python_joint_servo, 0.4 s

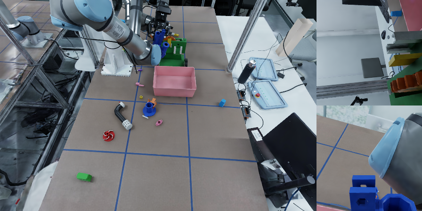R joints 31 -18 100 -181 91 136, 367 -186 392, -9 -77 -63, -97 -9 24, 57. L joints -11 -111 -103 -163 -34 67, 454 106 289, 91 -39 -15, -11 12 -99, 44. Camera 420 -1132 1012, -3 57 -82, 100 5 0
right.servo_j([0.533, -0.320, 1.752, -3.153, 1.585, 2.374])
right.gripper.move(0.057)
left.servo_j([-0.198, -1.941, -1.804, -2.848, -0.599, 1.172])
left.gripper.move(0.044)

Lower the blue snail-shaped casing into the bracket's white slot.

right.servo_j([0.556, -0.114, 1.253, -2.915, 1.502, 2.502])
right.gripper.move(0.016)
left.gripper.move(0.045)
